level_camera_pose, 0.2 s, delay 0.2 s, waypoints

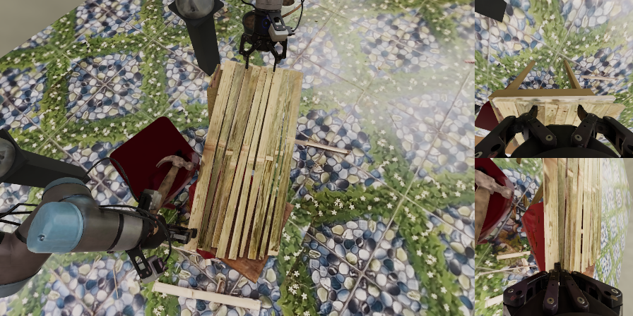R -141 577 -48, 52 85 -10, 83 -53 -16, 0. L 62 583 486, -7 88 -48, 99 -1 -16, 88. Camera 600, -3 96 28, 100 3 0
R465644238552585490583447484000 L515646372493588452599499484088

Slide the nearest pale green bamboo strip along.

R464645238553584489583446484000 L515646372493588453599500484088
